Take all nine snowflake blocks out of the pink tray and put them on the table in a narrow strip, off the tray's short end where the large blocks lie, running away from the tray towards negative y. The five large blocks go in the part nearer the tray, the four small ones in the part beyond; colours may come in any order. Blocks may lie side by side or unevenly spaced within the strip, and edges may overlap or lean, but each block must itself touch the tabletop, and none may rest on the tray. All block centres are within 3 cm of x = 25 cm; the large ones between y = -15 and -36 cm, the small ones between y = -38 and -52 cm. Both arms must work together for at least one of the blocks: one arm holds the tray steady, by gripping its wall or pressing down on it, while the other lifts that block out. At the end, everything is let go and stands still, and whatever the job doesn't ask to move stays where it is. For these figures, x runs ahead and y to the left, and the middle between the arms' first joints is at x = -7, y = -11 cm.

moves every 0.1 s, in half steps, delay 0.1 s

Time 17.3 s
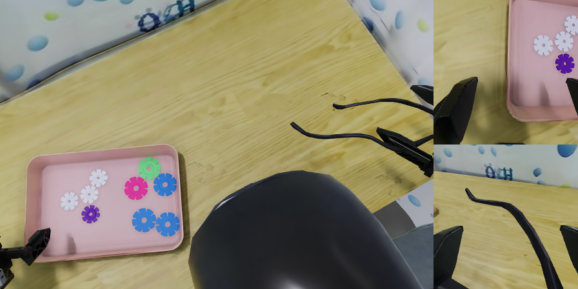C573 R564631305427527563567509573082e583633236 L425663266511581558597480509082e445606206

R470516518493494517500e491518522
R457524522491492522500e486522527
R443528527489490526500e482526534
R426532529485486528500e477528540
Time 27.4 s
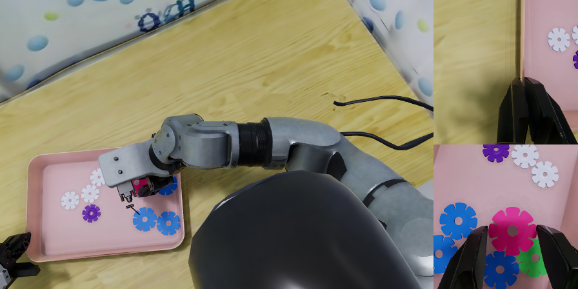C573 R467667286448583480467502594040e532624288 L423670266512580559597479508003e445611208

R489482499501498507500
R489482499501498507500
R491486500
R493492501
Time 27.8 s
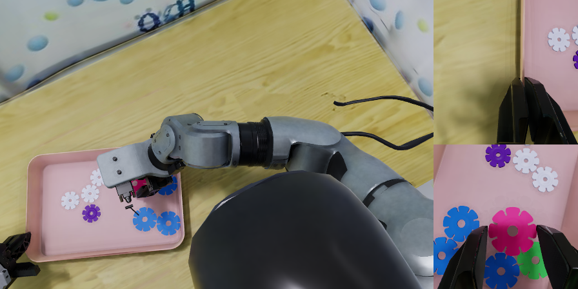C573 R466665285447582479466502594040e532624288 L423670266512580559597479508003e445611208

R496494500
hold
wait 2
R523494517500504500500
R547488536500510500500
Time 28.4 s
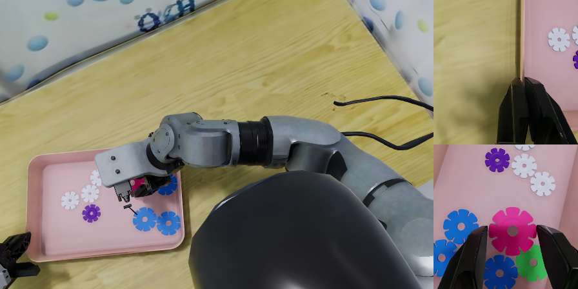C573 R466664286446581480466501594040e533624289 L423670266512580559597479508003e445611208

R563484544498512499500
R562484542498512499500
R563488540497510501500
R561490539497510501500
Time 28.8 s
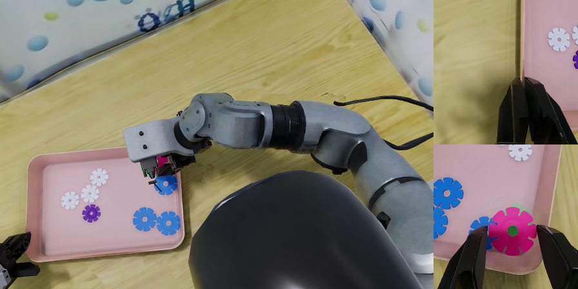C573 R477662295445582485474501597040e542623293 L423670266512580559597479508003e445611208

R562494542499512502500
R559498542499512502500
R560504545499512502500
R559508547499510502500
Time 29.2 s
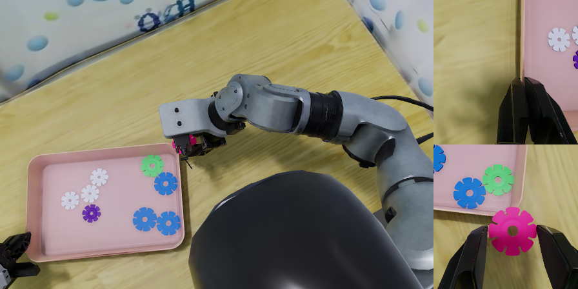C573 R490662304444582489483501599040e555623294 L423670266512580559597479508003e445611208

R559512547499510502500
R561514548499512502500
R563514551501514503500
R563514551501514503500
